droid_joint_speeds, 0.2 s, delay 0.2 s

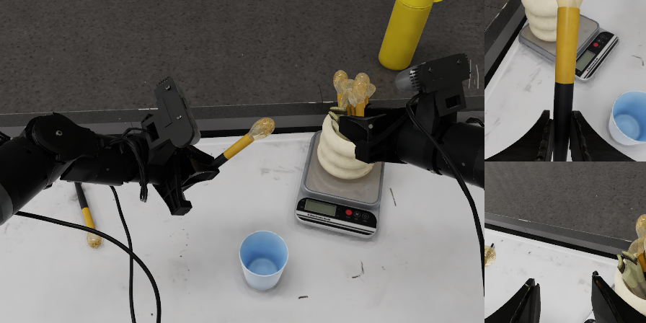R joints 3 77 -57 64 33 -60, 380 -169 283, 72 53 -45, 47 -85 -23, 38. L joints -19 97 -72 -53 45 82, 373 29 202, 31 -70 -64, -94 -32 -10, 12. Camera 8 -8 717, 59 -2 -81, -4 -100 0

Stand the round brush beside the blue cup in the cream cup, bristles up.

[0.29, -0.18, 0.06, 0.32, -0.14, 0.16, 0.62, -0.10, 0.11, -0.09, -0.45, -0.01, 0.29, 1.00]
